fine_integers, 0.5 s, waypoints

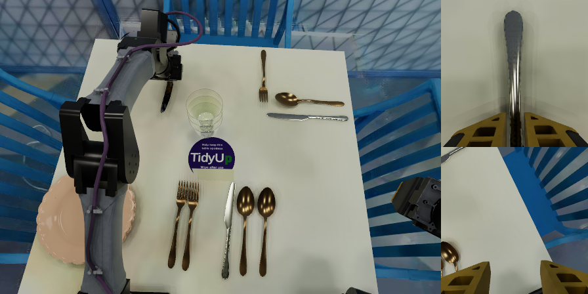R 189 -289 251, 40 -13 -91, -45 -89 -7, 35. L 602 180 34, 48 -5 -88, -8 -100 1, 9. Camera 93 25 698, 38 1 -92, 2 -100 0
18913,-28888,25132,29473,-7316,6735,3458,60220,18037,3386,30103,-1221,7728,901

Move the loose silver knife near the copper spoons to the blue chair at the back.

18907,-28886,25117,29475,-7317,6728,3484,63013,19136,1966,29972,-820,8697,0
